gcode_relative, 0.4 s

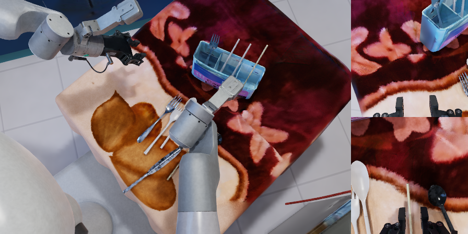R 440 -29 72, 30 7 -95, 24 -97 1, 18. L 409 224 170, 66 -13 -74, -20 -98 0, 32. Camera 218 -186 1020, 18 23 -96, 79 -61 0

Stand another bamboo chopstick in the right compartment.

T1 G91 G1 X-8.5 Y-1.4 Z-7.3 A-1.0 B3.9 C0.0 S17.8
T2 G91 G1 X0.0 Y0.0 Z0.0 A0.0 B0.0 C0.0 S33.2
